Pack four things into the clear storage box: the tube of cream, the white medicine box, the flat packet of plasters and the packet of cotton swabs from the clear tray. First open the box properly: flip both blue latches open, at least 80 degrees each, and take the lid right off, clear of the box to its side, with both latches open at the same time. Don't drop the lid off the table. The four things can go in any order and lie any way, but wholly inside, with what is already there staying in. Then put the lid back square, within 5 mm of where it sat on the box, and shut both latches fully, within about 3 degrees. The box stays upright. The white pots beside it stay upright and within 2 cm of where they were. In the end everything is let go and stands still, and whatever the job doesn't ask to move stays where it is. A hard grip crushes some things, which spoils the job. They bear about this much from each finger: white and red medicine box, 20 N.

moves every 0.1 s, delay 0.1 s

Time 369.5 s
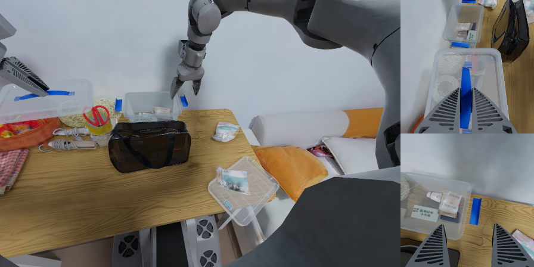C547 R496607402488597522589500546105e563515333 L380592363534592520541505409023e392486276 E485549

R538503494498491498500
R524501495498495499500
R521502488498494498500e517491497
R525504481499491497500e525489494
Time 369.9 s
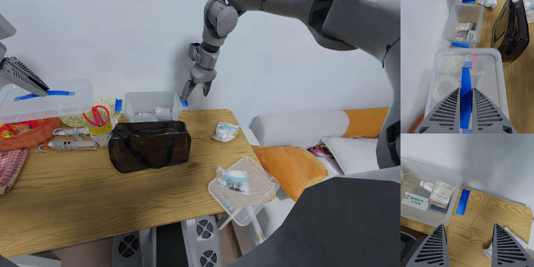C547 R509608400489598519583498556105e572514332 L380592363534592520541505409023e392486276 E485549

R531503478499490497500
R520502485499494498500
R516503479499495498500
R516505471499492497500
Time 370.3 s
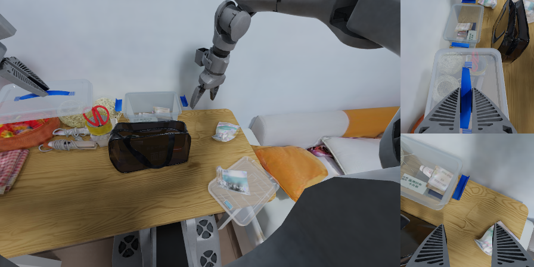C547 R517609392491598518576496565105e580511329 L380592363534592520541505409023e392486276 E485549

R520507467499491497500
R515505478499495498500e518490491
R514505477500495498500e517488491
R510500474501493498500
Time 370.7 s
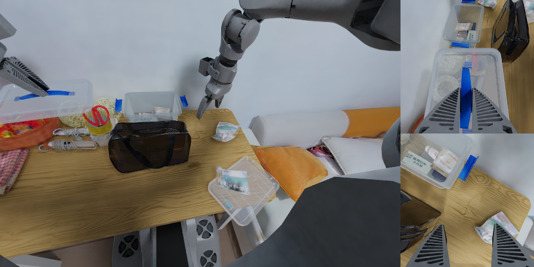C547 R523611382493598517569493572105e589510325 L380592363534592520541505409023e392486276 E485549

R514503468500492498500
R511504479500495499500
R512505477500495498500
R515506470500493497500
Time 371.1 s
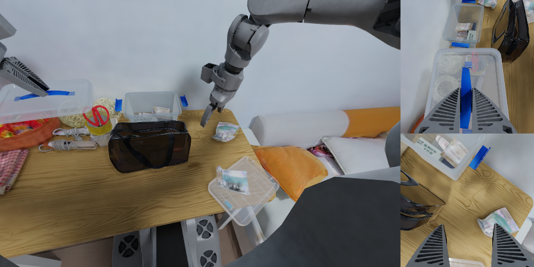C547 R527612372494598517562491578105e596508321 L380592363534592520541505409023e392486276 E485549

R516506465500491497500e518495486
R512504476499494498500e511493491
R507501478500495499500
R511504472500493498500
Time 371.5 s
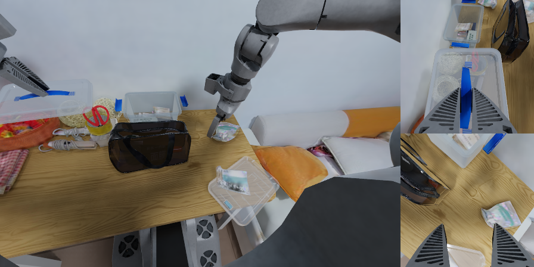C547 R533614361496599516554488584105e601508317 L380592363534592520541505409023e392486276 E485549

R514506466500492497500
R512504476500495498500
R511504476499494498500
R515506470499493497500e513498487
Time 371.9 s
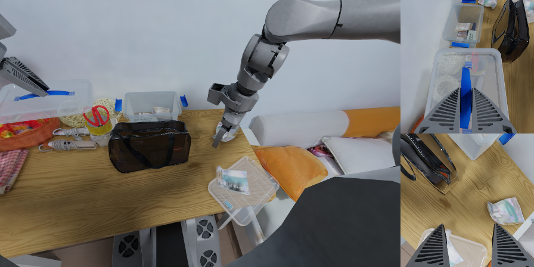C547 R536615352497599517546486588105e606508313 L380592363534592520541505409023e392486276 E485549

R517507463499492497500e515498484
R508501479501494499500
R508501479501495499500
R514505470500493497500
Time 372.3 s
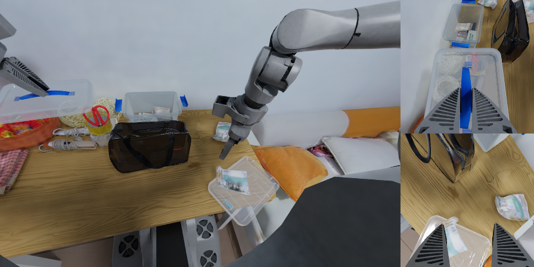C547 R541617341499599517537485592105e610508308 L380592363534592520541505409023e392486276 E485549

R516506464499491497500
R511504476499494498500e507495490
R511505476499494498500e506493490
R509503476501492498500
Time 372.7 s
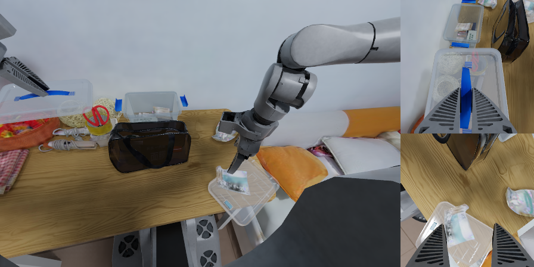C547 R547620330501599517526483595105e615510302 L380592363534592520541505409023e392486276 E485549

R512507466500491497500
R510505477500494498500
R507514484499496499500
R508522486499497499500e502499496
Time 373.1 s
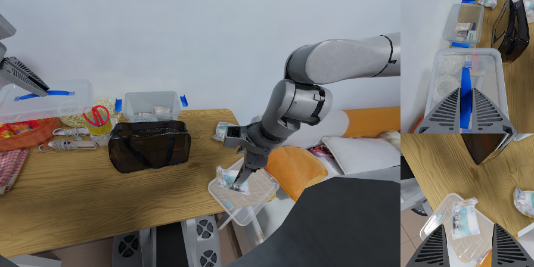C547 R551622323502598519517480597105e617511299 L380592363534592520541505409023e392486276 E485549

R509525479498497499500e501495498
R501509494
R498509498
R499513499e494495509
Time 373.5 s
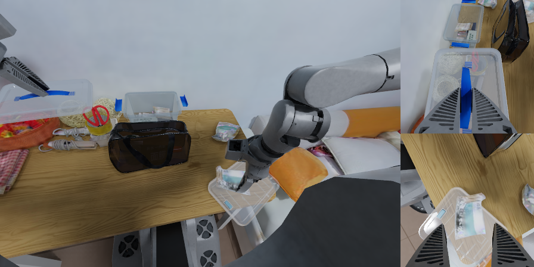C547 R553629319502598519514481597105e618511298 L380592363534592520541505409023e392486276 E485549

R501515495e494495510
R500512498
R501511497
R501509496
